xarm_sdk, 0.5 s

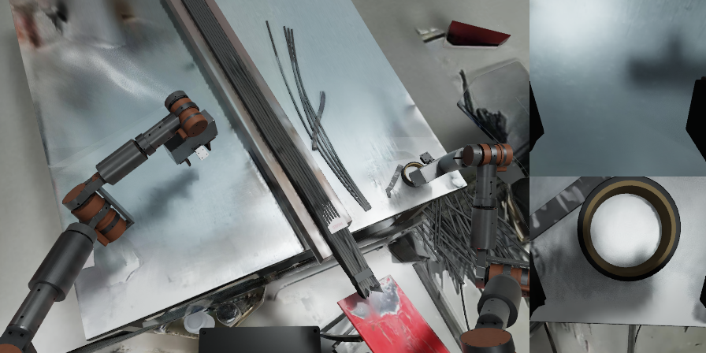R 565 -527 94, 24 4 -97, 43 -90 7, 72. L 597 168 198, 0 -1 -100, -64 77 -1, 66. Camera 72 -30 1315, 37 0 -93, -2 -100 -1
right.set_servo_cartesian([565.4, -527.3, 93.9, 176.0, -13.4, 26.4])
right.set_gripper_position(850)
left.set_servo_cartesian([596.9, 168.1, 198.3, -179.6, -0.2, -140.0])
left.set_gripper_position(782)

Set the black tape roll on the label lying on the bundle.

right.set_servo_cartesian([604.6, -566.7, 67.8, 179.9, -13.1, 20.3])
left.set_servo_cartesian([596.9, 168.2, 198.4, -179.6, -0.1, -140.0])
left.set_gripper_position(772)
